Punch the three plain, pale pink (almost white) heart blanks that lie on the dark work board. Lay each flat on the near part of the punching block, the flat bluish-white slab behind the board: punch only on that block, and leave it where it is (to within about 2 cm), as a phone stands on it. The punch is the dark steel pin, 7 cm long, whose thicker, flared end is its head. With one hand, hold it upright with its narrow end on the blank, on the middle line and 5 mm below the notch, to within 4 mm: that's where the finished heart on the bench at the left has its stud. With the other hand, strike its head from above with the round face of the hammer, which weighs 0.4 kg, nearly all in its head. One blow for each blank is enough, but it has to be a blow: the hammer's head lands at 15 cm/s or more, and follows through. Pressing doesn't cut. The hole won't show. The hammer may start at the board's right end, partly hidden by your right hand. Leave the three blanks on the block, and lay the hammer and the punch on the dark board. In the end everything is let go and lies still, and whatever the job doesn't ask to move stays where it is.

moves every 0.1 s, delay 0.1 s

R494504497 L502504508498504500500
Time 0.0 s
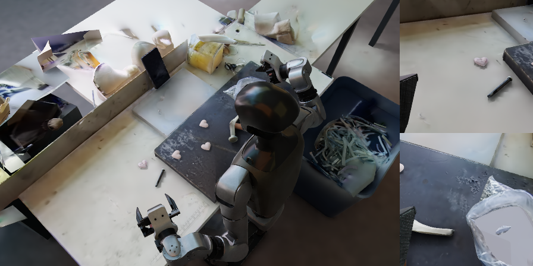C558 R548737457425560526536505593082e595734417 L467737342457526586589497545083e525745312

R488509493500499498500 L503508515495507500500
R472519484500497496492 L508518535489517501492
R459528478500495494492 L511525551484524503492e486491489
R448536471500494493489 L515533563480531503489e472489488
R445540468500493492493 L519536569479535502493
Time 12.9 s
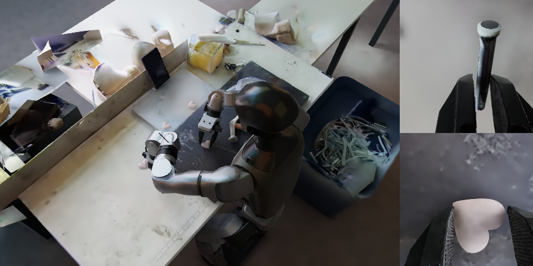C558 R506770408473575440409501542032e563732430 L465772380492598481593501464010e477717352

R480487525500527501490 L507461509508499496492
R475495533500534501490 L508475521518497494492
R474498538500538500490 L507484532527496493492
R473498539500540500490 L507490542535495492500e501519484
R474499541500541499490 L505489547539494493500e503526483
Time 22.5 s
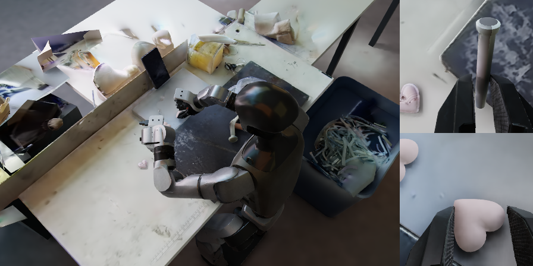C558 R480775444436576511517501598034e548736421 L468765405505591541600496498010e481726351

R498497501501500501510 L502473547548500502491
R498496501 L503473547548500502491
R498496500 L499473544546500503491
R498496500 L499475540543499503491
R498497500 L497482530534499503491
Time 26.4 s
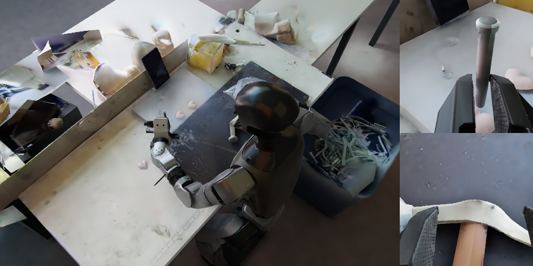C558 R534764430433574505508501600053e599737409 L470761431503522598600500497010e497745350

R512504498
R508504499
R506503501
R506504500
R506504500499502498500
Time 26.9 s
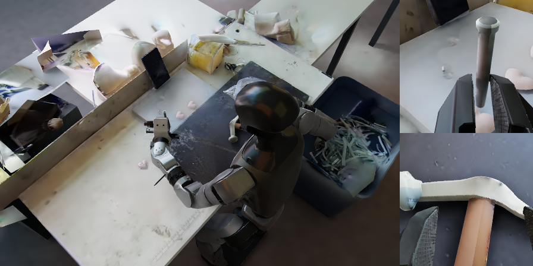C558 R537764429433574504506500600053e603735405 L470761431503522598600500497010e497745350

R506504500499502497500
R505503500
R503502499
hold
hold
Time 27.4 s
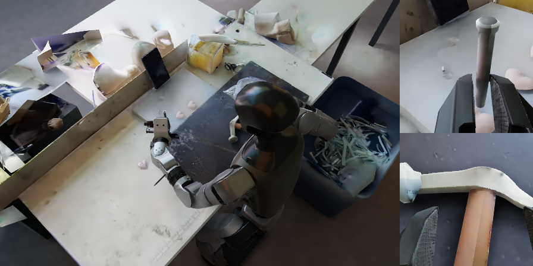C558 R538765428435576504507501600053e604735405 L470761431503522598600500497010e497745350

hold
hold
R500503500500503499500
R500505501500506498500
R500513500499511497492
R501519500499515496492
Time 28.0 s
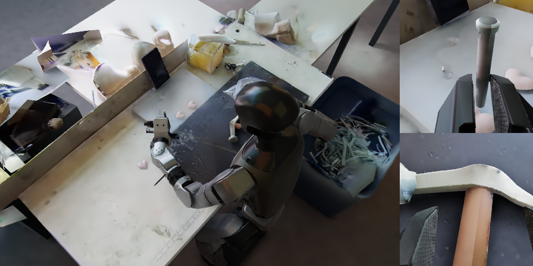C558 R538767429436577508513500599051e603736404 L470761431503522598600500497010e497745350

R501522499499511496492
R500521499499504497500
R500517499
R499512498
R499506498500500501460
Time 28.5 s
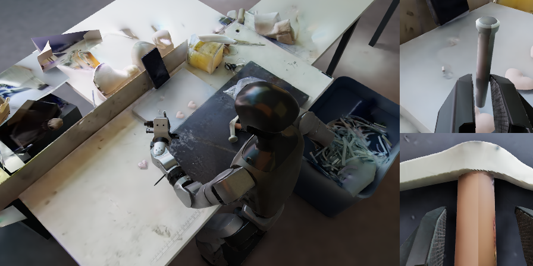C558 R539774430441580514524500597042e601739400 L470761431503522598600500497010e497745350

R498503498500500501460
R499502498500500500473
R499503499499500500475
R499503499499500500475
R499503499499500500475
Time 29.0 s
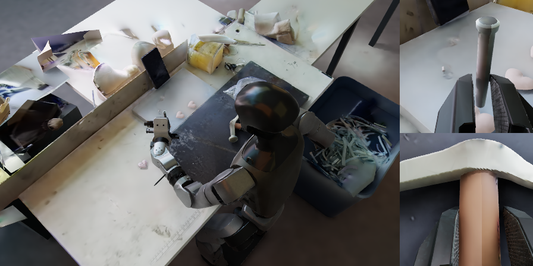C558 R539775429440579514524500597026e601739400 L470761431503522598600500497010e497745350

R500503499
R500503499
R500503499
R500503498
R500496498 L500501500
R499489499 L500502500499500500491
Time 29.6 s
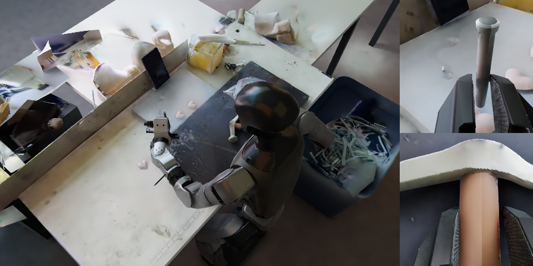C558 R539775429440579514523500597026e601739401 L470761431503522598600500497010e497745350

R488478501500495502490 L500503501
R474468503501488506490 L500504501
R461462504506484509490 L500506501
R456461503510484510490 L501505501
R453462502521486512490 L501505501
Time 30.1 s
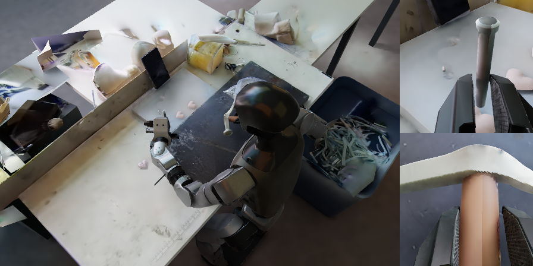C558 R530764433436576512514496599026e595739410 L470761432503522598600500497010e497745350

R452464500529487513490 L501505501
R453464502535489515490 L501506501
R452461505538490517490 L501506500
R452460503538490517490e484491520 L501506500
R452459503539491517490e481489522 L501505500
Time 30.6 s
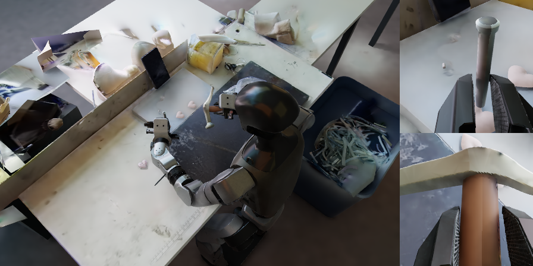C558 R511751434421555528501455589026e586739419 L470763432502522598600500498010e497745351

R452460503538491518490 L502505500
R453460502538491518490 L502506500
R452459502539491518490 L502506500
R450457502540491519490 L501506500
R449462503536492518490 L501505500
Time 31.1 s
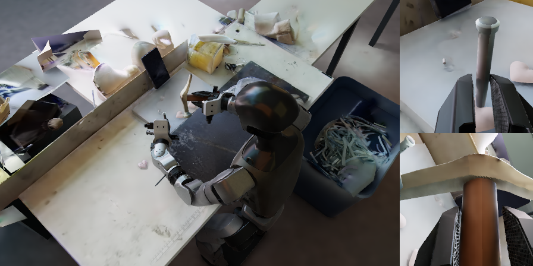C558 R491737436409518537505415553025e576735427 L470764432502522598600500498010e497744351

R448467503533493517490 L502505500
R459475502525495513490 L502505500
R470480503519496510490 L502505500
R484483502511498507490 L502504500
R492481500507498507490 L502503500
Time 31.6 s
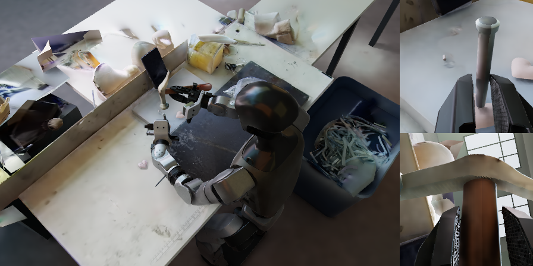C558 R474732437405493530514403520025e564733430 L470766432502522598600500498010e497744352

R496480498504499507490 L502502500
R496479498504499507490 L502502500
R497480499504500507490 L502502500
R497480499503499506490 L502502500
R497483499502499505490 L501502500
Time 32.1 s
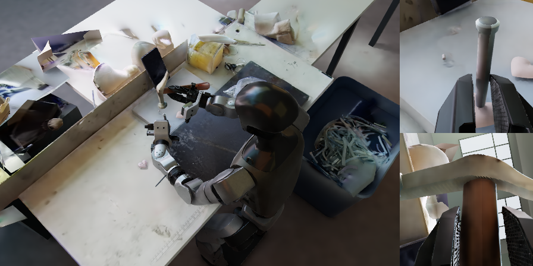C558 R473731437405490529516403517025e563732430 L470766432502522598600500498010e497744352

R498489500501499503490
R499493501
R500496500
hold
hold
